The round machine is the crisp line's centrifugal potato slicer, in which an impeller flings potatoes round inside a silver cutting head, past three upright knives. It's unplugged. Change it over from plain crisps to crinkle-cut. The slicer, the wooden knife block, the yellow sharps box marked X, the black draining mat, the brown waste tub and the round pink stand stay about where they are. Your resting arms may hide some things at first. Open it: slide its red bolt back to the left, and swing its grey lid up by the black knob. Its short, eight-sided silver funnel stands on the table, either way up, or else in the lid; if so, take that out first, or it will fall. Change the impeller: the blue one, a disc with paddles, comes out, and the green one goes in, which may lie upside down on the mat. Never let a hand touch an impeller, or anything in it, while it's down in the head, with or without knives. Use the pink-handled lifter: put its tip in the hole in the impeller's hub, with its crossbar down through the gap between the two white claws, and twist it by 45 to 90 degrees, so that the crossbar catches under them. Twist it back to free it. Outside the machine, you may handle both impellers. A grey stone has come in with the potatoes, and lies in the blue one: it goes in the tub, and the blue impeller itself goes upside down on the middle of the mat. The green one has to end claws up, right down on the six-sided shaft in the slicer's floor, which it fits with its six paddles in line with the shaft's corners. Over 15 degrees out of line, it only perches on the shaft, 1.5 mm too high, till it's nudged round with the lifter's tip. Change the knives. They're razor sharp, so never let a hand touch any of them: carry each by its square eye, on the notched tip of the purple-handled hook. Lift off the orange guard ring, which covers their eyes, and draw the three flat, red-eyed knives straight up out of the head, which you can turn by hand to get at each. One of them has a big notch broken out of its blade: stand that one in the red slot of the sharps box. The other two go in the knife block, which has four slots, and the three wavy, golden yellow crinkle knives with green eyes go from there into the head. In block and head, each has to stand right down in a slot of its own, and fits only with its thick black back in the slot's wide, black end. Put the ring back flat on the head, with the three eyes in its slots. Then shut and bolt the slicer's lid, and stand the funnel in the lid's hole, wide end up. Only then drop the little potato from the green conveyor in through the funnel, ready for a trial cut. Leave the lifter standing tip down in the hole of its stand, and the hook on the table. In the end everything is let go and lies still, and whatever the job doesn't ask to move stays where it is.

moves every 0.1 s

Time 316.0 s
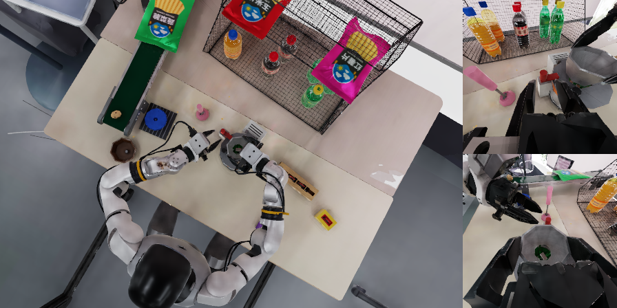C585 R501786282434551554562497578072e524763210 L490790292573540555560501420031e412768253

R501511498
R501508498
R501507498
R500507498
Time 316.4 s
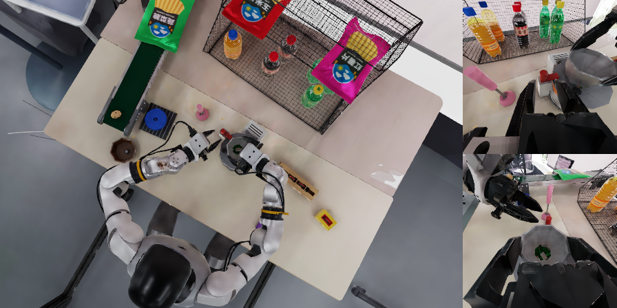C585 R501786282433551554562497579072e524763210 L490790292573540555560501420031e412768253

R500507498
R500507498
R500507498
R500506498
R500505498
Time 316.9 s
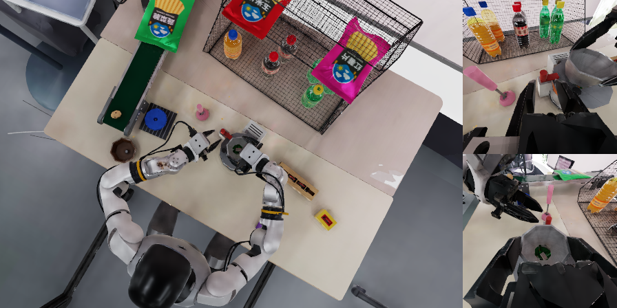C585 R501786282433551554561497579072e524763210 L490790292573540555560501420031e412768253

R500505498
R500505498
R500505498
R500504498
R500504499
R500504499
R500504499
R501504499
R501503499
R500504499
R501503499
R500503499
R500503499
R500503499
R501498498
R502492497
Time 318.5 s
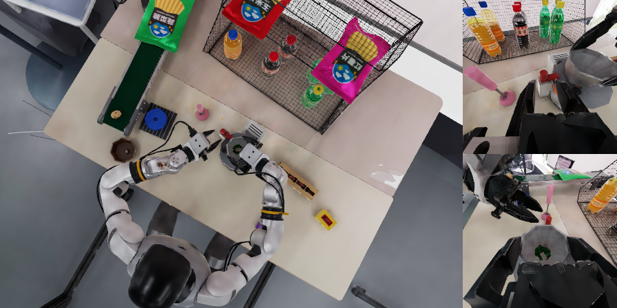C585 R501786282434552554562496579072e524763210 L490790292573540555560501420031e412768253

R502493497
R503494498
R501490502503499500490
R501490502503499500490
R501491501503499500490
R501491501503499500490
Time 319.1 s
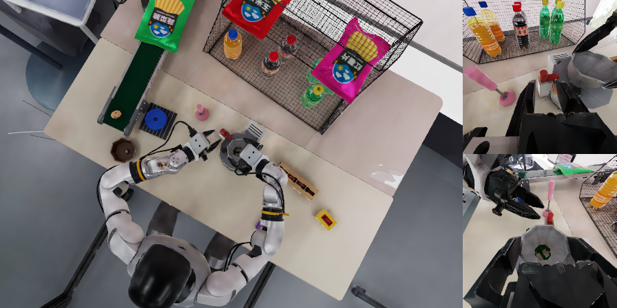C585 R502787281434554553562499579072e525763209 L490790292573540555560501420031e412768253

R501491502
R501492502
R501494502
R501495502
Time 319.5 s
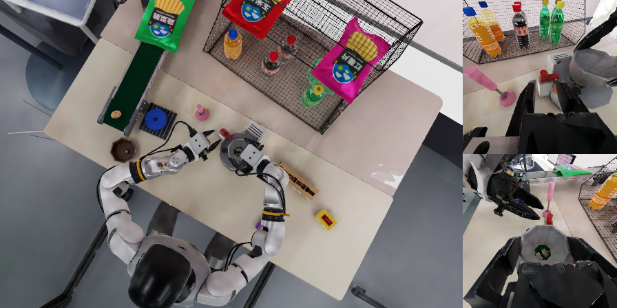C585 R502786281434554553561498579072e525763209 L490790292573540555560501420031e412768253

R499496502
R499498502
hold
hold
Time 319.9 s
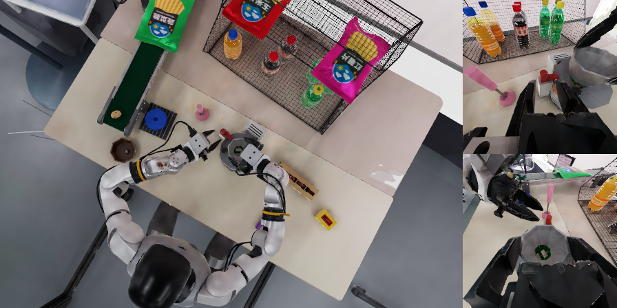C585 R502786281434553553561497579072e525763209 L490790292573540555560501420031e412768253

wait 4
R499500501
R499500502500501499490
R499500502
hold
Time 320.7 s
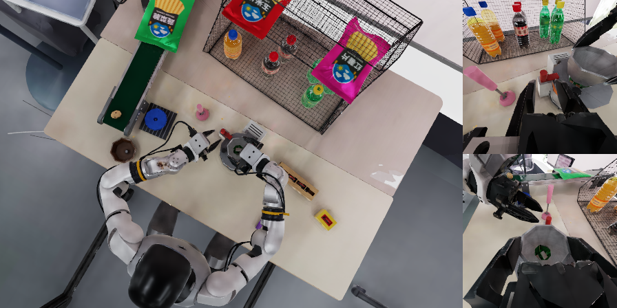C585 R502785282434553554562497579072e525763210 L490790292573540555560501420031e412768253

R500504500
R500508500
R500507500
R501510499
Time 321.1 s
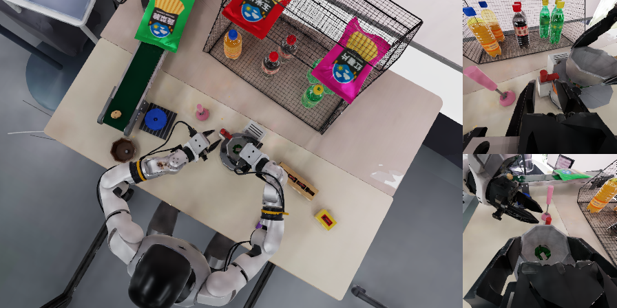C585 R501786282434552554562496579072e525763210 L490790292573540555560501420031e412768253

R502512498
R501511499
R501509499
R501509498
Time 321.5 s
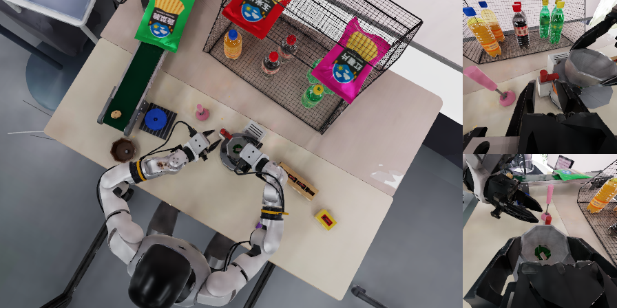C585 R501786283434552554562496579072e524763210 L490790292573540555560501420031e412768253

R501508498
R501508498
R501508498
R501508498
R501507498
R501507498
R501506498
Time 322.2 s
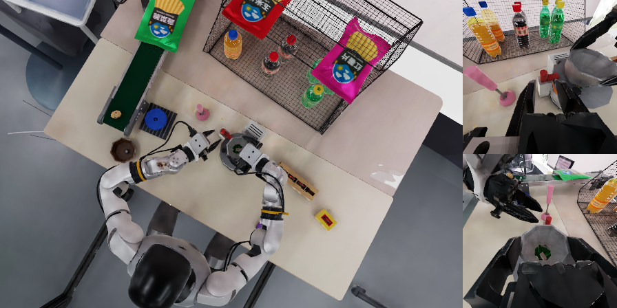C585 R501786283434552555561495579072e524763210 L490790292573540555560501420031e412768253

R501506498
R501506498
R501506498
R501506498
R501506498
R501506498
R501506498
R501503498
R501500497
R502497497
R502494496
R502495497
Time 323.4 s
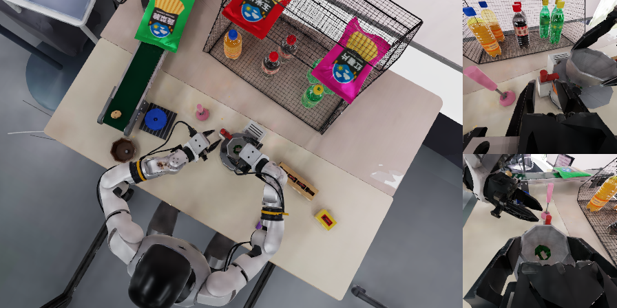C585 R502787282435554554562496578072e525763210 L490790292573540555560501420031e412768253

R502495498
R500493501
R500492501
R500493501
R500492501
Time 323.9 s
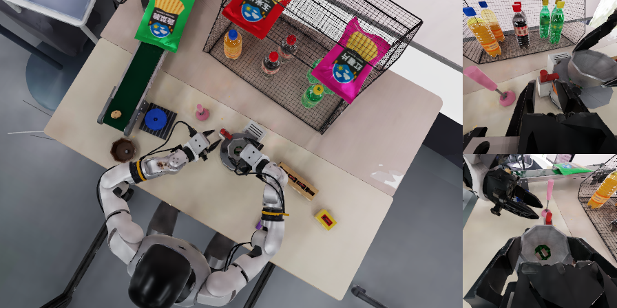C585 R502787281436555553563497578072e525763209 L490790292573540555560501420031e412768253

R499493501
R500493502
R500495502
R500497501
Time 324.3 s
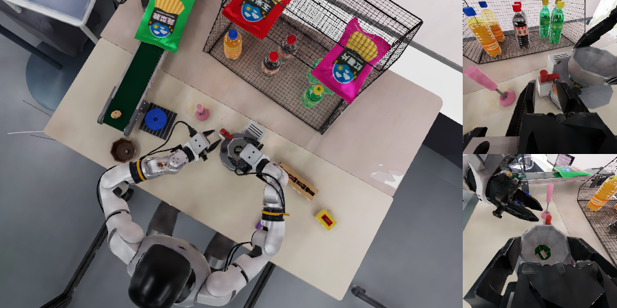C585 R502785282435554554562496578072e525763209 L490790292573540555560501420031e412768253

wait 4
R499501501
R498502501
R498501501
hold
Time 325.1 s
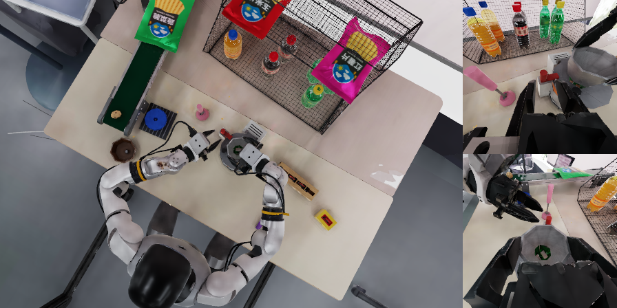C585 R501785282435553554562497578072e525763210 L490790292573540555560501420031e412768253

R500504500
R500507500
R500507501
R500509500
R500511500
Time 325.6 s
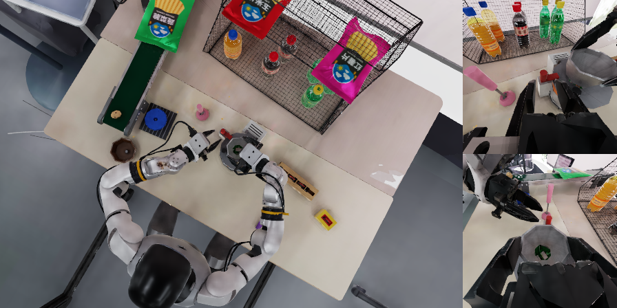C585 R501786282434552554562497579072e525763210 L490790292573540555560501420031e412768253

R500509499
R501509499
R501508498
R501509498
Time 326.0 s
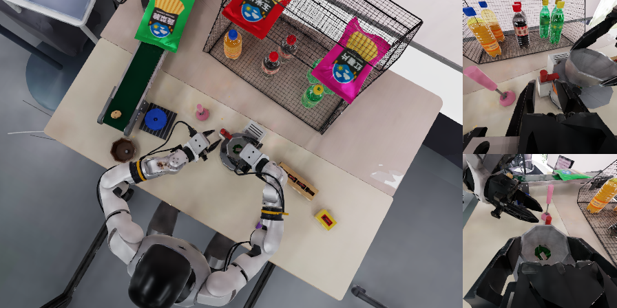C585 R501786282434552555562496579072e524763210 L490790292573540555560501420031e412768253

R501508498
R501508498
R500508498
R500507498
R500507499
R500507499
R500506499
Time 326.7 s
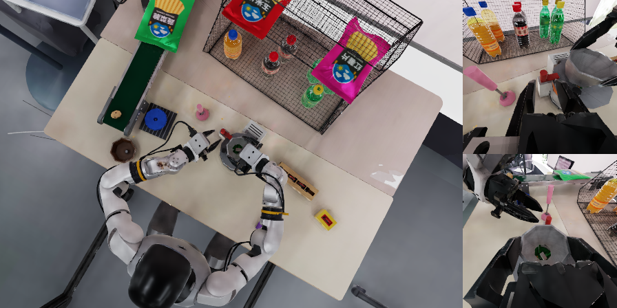C585 R501786282434551555561495579072e524764210 L490790292573540555560501420031e412768253

R501506499
R500506499
R500506499
R500506499
R500506499
R500506499
R500506499
R501503498
R501500498
R501497498
R502494497
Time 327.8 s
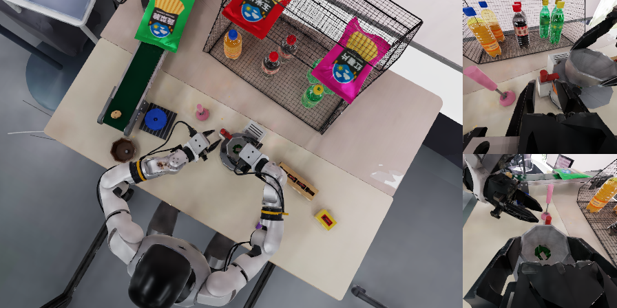C585 R501786282435553555562496578072e525763210 L490790292573540555560501420031e412768253

R502495498
R501495499
R499492501
R499492501
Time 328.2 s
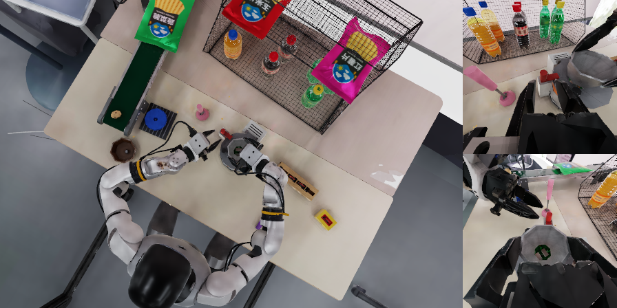C585 R502787281436555553563498578072e525763209 L490790292573540555560501420031e412768253

R499492501
R500492501
R500493502
R499494502
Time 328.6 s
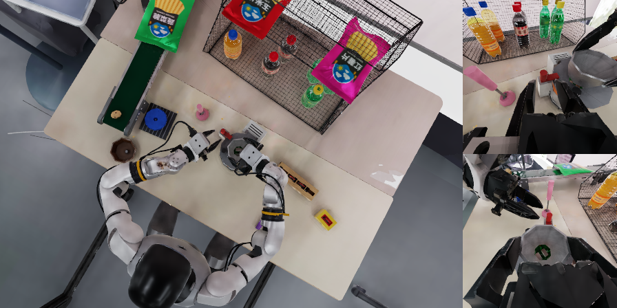C585 R502787281436555553562497578072e525763209 L490790292573540555560501420031e412768253

R499494502
R499496501
R499498501
hold
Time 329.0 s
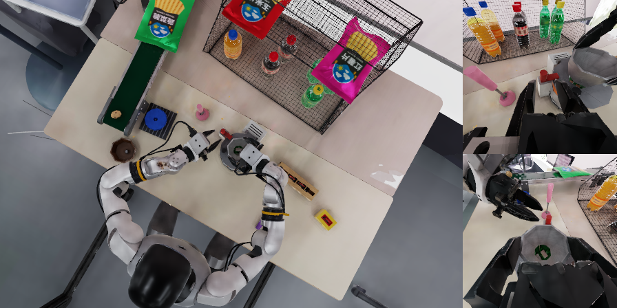C585 R502786282435554554562497578072e525763209 L490790292573540555560501420031e412768253

hold
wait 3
R499501501
hold
hold
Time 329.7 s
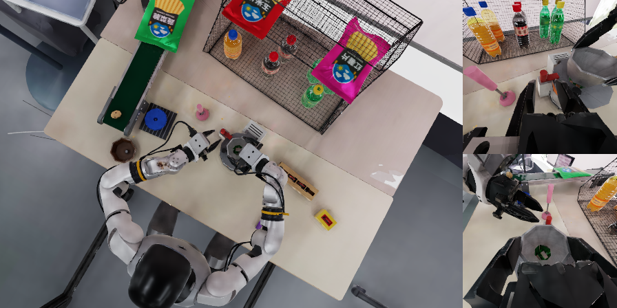C585 R501786282435553554562497578072e525763210 L490790292573540555560501420031e412768253

R500503500
R500506500
R500506500
R500509500
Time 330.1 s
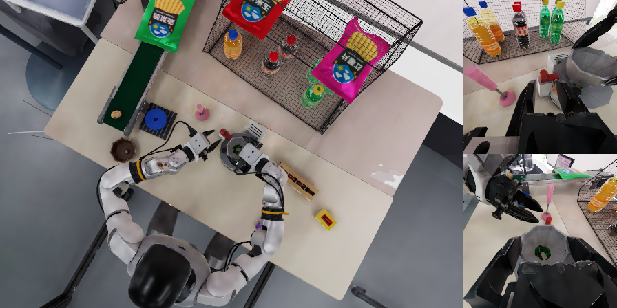C585 R501786282434553554562496579072e525763210 L490790292573540555560501420031e412768253

R501512499
R501511499
R501509499
R501509498
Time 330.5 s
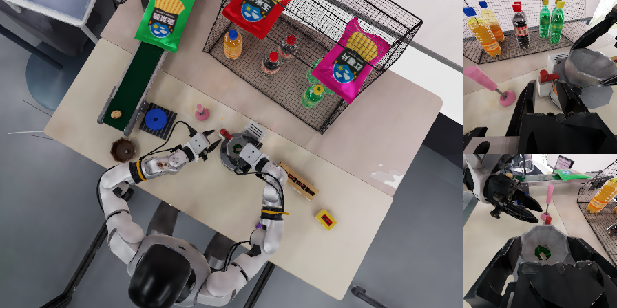C585 R501786283434552555561495579072e524763210 L490790292573540555560501420031e412768253

R501508498
R500508498
R500509498
R500508498
R500508498
R500507498
R500507498
R500506498
R500506498
R500507498
R500506498
R500506498
R500507498
R500507498
R501503498
R501500497
R501497497
R501494496498501500490
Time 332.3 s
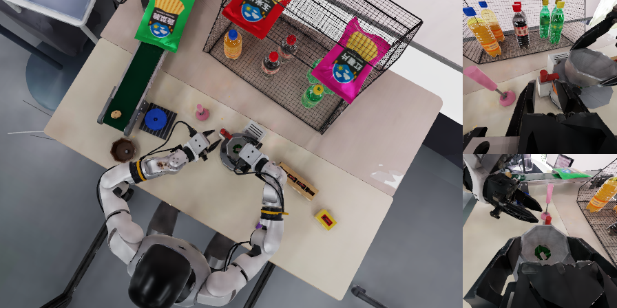C585 R501786282435553555562496578072e525763210 L490790292573540555560501420031e412768253

R502495497
R502496498
R500493501
R499492501
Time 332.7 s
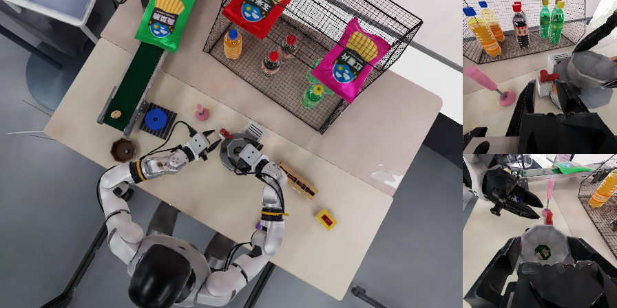C585 R502788281436555553563498578072e525763209 L490790292573540555560501420031e412768253

R500492501
R500492501
R499492501
R499493502
R499495502
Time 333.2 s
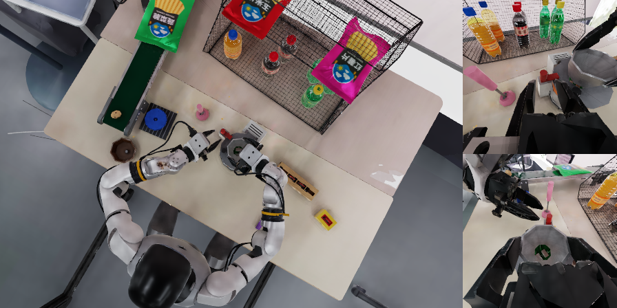C585 R502786281436554554563497578072e525763209 L490790292573540555560501420031e412768253

R500497501
hold
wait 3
R501501500
R501502499
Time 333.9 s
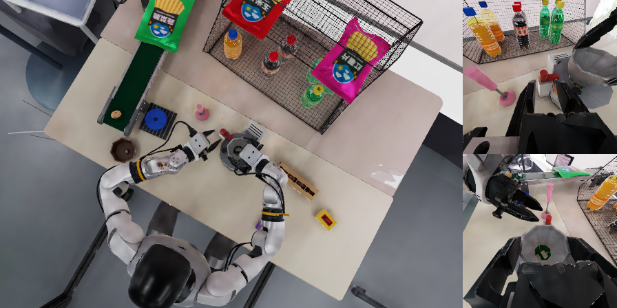C585 R502786282435554554563497578072e525763209 L490790292573540555560501420031e412768253

R501504500
R501506500
R501508499
R500510499
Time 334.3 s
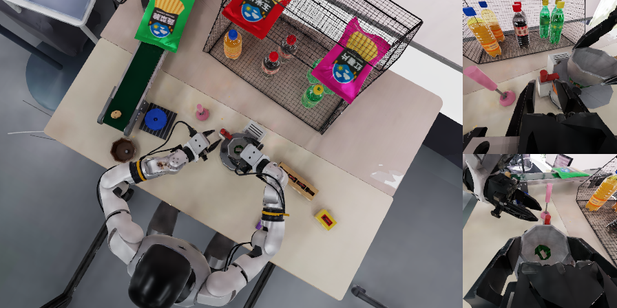C585 R502786282435553555563496578072e525763209 L490790292573540555560501420031e412768253

R500508499
R500507499
R500506498
R499505498
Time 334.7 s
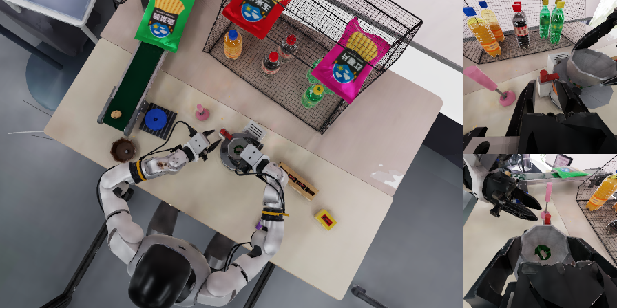C585 R502787282435553555563496578072e525764209 L490790292573540555560501420031e412768253

R499505498
R499505498
R500505499
R500503499
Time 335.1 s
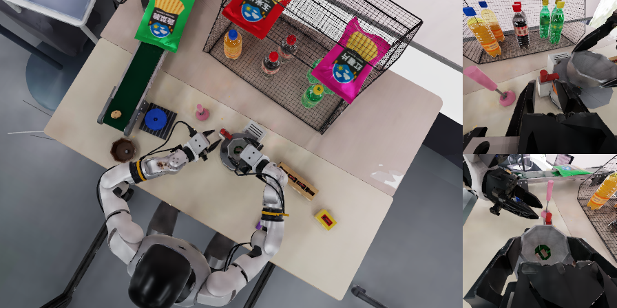C585 R502788282435553554563497578072e525764209 L490790292573540555560501420031e412768253

hold
hold
hold
R500501500500500500514 L489500501500496500500
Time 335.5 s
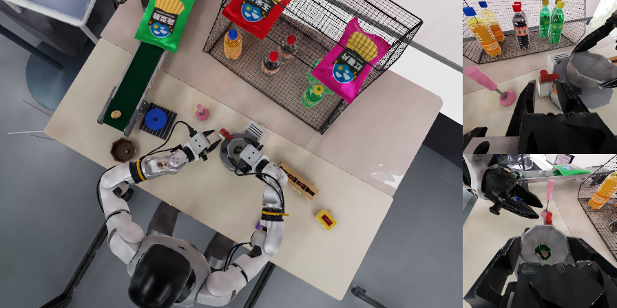C585 R502788282435554554563497578072e525764209 L489791292573540555560501420031e411768252

R500500500500500500510 L478501503499491500500
R505495496500500500509 L458498506499484499500
R511491491 L444497509499478499500
R512480490 L436494510500475499507
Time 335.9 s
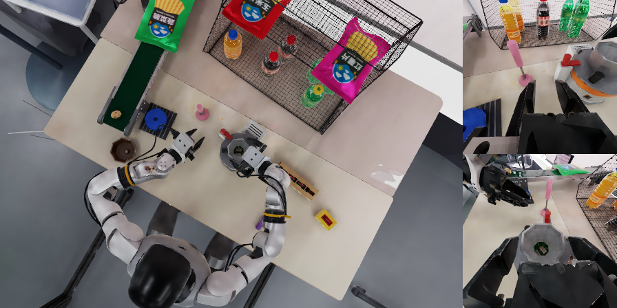C585 R505786280436554554563496578080e526763208 L472793295559544568576501434032e402767247

R510473491 L437492510500475498507
R504479494 L436492510500475498508
R501488498 L436492511501474498500
R498495500 L436492512501474498505e478487478
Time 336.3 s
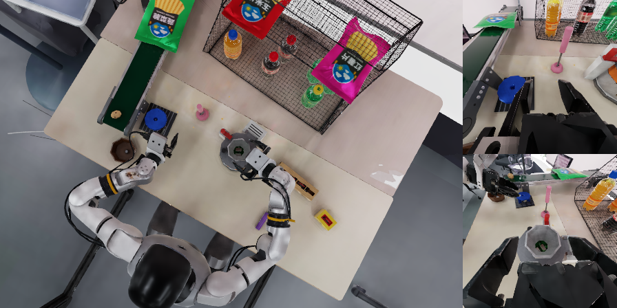C585 R506781278436554554562496578080e529761206 L448793297534545582592501461041e391762239

R500497500 L435494512500474498500e481488479
R500497501 L433492513501474498505
R500497501 L433491514502473499500
R500498500 L431494513501473500506
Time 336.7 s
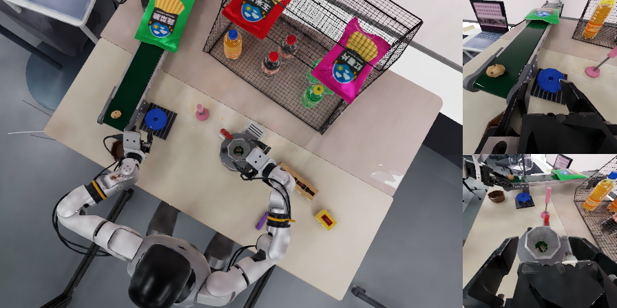C585 R506780278435554554562496578080e529761206 L424793300507547588600500492047e386757232

L430495513500473500500
L442495511500478500500
L455496509501482500500
L474497505501490500500
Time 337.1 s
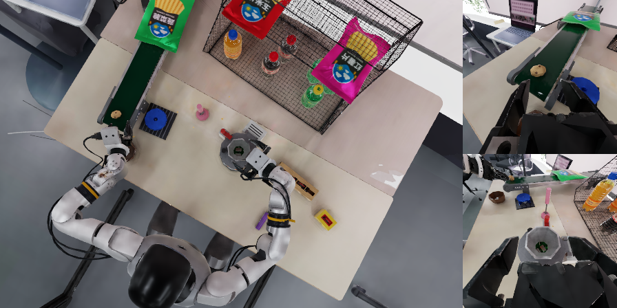C585 R506780278435553554563497578080e529760206 L406792304486547587599500516050e384755230

L486499502500495501500
L493500500
L496501500e500504498
L496501500e500504498
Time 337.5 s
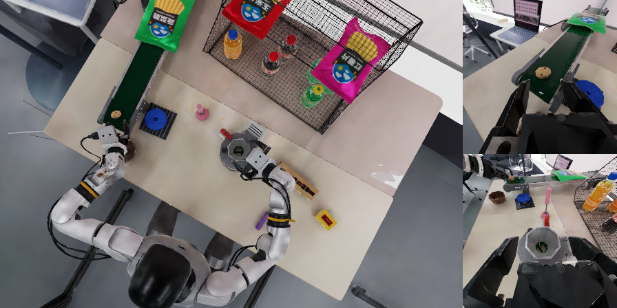C585 R506780278435553554562497578080e529760206 L405792304484547587598499518050e384755229

L496500500
L497499500
L498500500
hold
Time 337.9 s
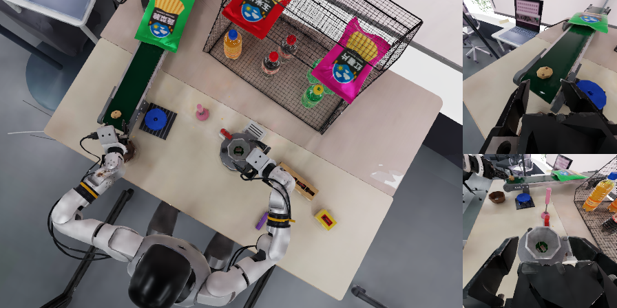C585 R506780278435554554562497578080e529760206 L404792304483547587598500519050e384755229

hold
hold
hold
L499504507
L498506513
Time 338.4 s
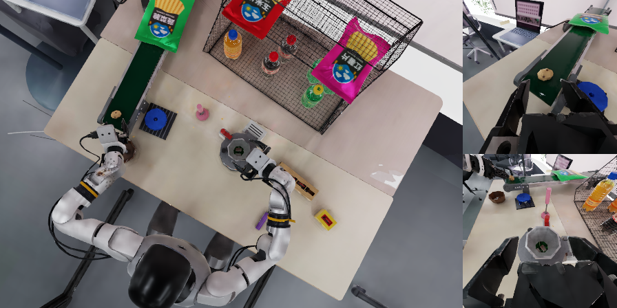C585 R506780278435554554563497578080e529761206 L404792306483546587598500519050e384756230

L498510515
L497512510
L498511508
L498509506
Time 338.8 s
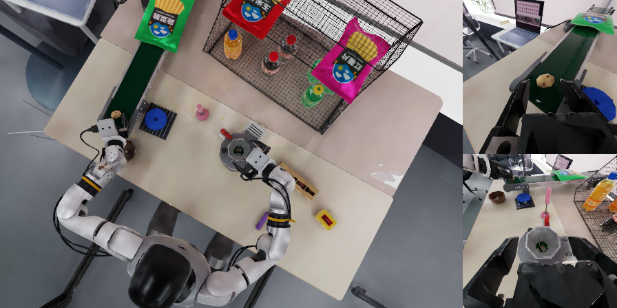C585 R506780278435554554563497578080e529761206 L403794310482546587598500520050e386758233

L499507507
L499506506
L500506507
L500505505
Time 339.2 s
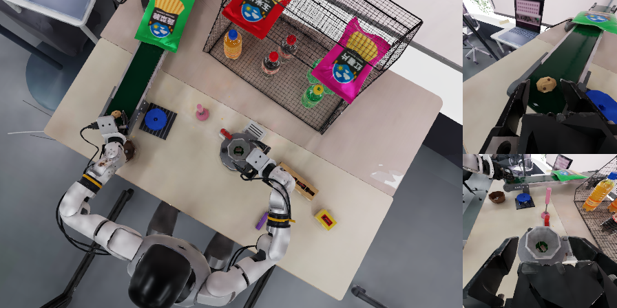C585 R506780278435554554563497578080e529761206 L402795312482547587598501520050e387759234

L501504503
L501503501
L502502500500501499460
L502501500501501499460
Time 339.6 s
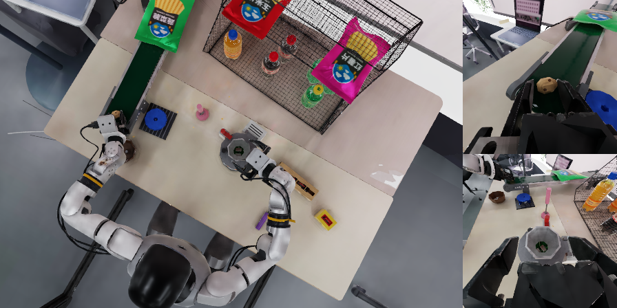C585 R506780278435554554563497578080e529761206 L402796313482547587598501519035e387760234

L502501500501500500463
L502500500500500500468
L502501500500500500468
L501501500500501499468
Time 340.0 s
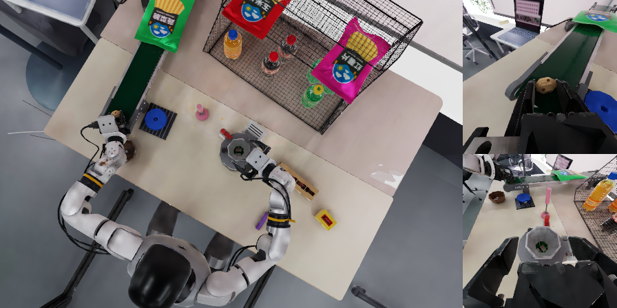C585 R506780278435554554563497578080e529761206 L402796313482546587598501519033e387760234

hold
hold
hold
hold
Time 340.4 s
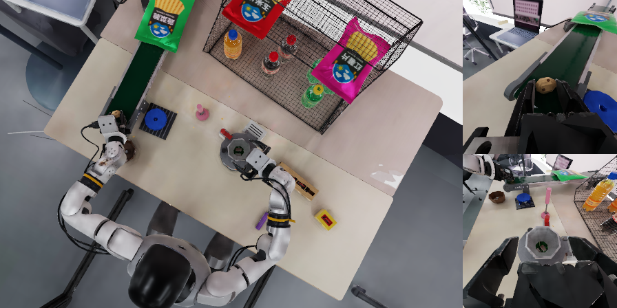C585 R506780278435554554563497578080e529761205 L403796313483546587598500519033e387760234

hold
R507500492501506500500 L500495499
R514500484503512501500 L500489499
R526498468505524502500 L514483495499506501490
R529491460509530503500 L529477493499512502490
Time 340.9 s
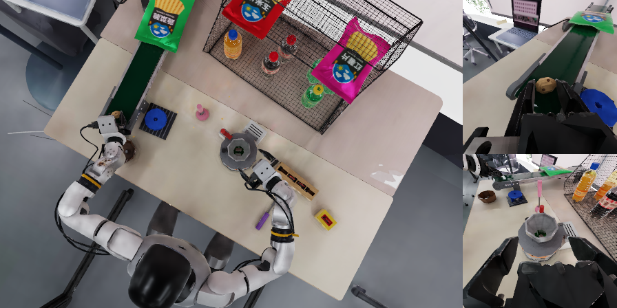C585 R514783269447552567577497563080e532764192 L405793312486547587599501515033e387757234

R532490453510534503500 L549482486497520502490
R532483455513534502500 L562487482496526502490
R537483454513536502500 L567490479496529503490
R539480455514536501500 L569491478495530504490e507500511
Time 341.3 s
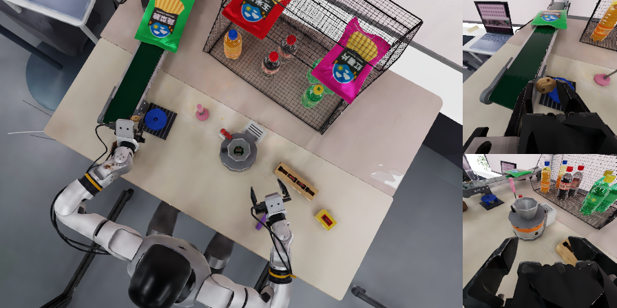C585 R527784251480545587597497524080e529769165 L425788307511550586599504485033e387753237

R542483453513537501500 L568493476495530504490e510505515
R544483453512537500500 L567495476495529504490
R537483462511530499500e465511468 L565499474494529506490
R528487470508523498500e472510480 L565501473493530506490
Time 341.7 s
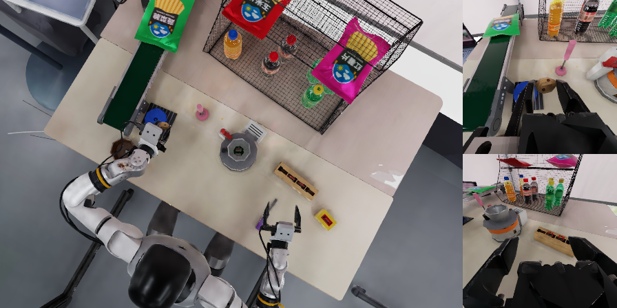C585 R540780236516533593599500483080e518771149 L450783300539554575587506451033e393755244

R516493483504513498500 L563503471492530507490
R508500491500506498500 L562504472492530507490
R503502497 L562503473492529507490
R502504497 L561503474493529507490
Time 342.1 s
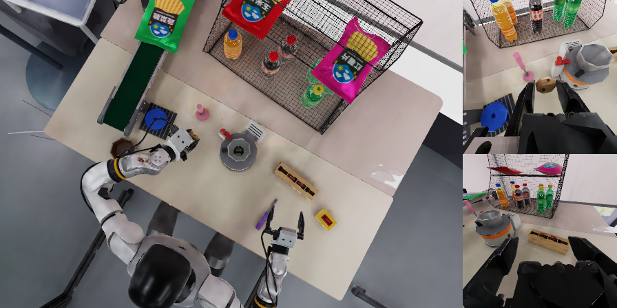C585 R542778234523530593597500476080e515773147 L475781290561561552562505422033e406756254

R501504497 L560500476494528507490
R501504497 L559498479496528506490
R501503497 L558499480495527508490e557489515
R500502498 L555501482495525510490
